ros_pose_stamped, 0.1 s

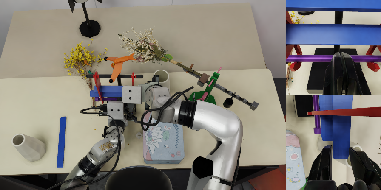R 370 -31 167, 57 13 -81, 82 -5 57, 21. L 375 63 94, 97 -7 -24, -7 -100 1, 0. Camera -9 -3 864, 46 -2 -89, -5 -100 -1
right_pose: {position: {x: 0.3701, y: -0.0314, z: 0.1667}, orientation: {x: 0.675, y: 0.669, z: 0.263, w: 0.164}}
right_gripper: {position: 0.0213}
left_pose: {position: {x: 0.3750, y: 0.0627, z: 0.0938}, orientation: {x: 0.788, y: -0.023, z: 0.615, w: 0.025}}
left_gripper: {position: 0.0000}

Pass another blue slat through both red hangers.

right_pose: {position: {x: 0.3700, y: -0.0207, z: 0.1675}, orientation: {x: 0.675, y: 0.670, z: 0.265, w: 0.160}}
right_gripper: {position: 0.0000}
left_pose: {position: {x: 0.3750, y: 0.0628, z: 0.0938}, orientation: {x: 0.788, y: -0.023, z: 0.615, w: 0.025}}
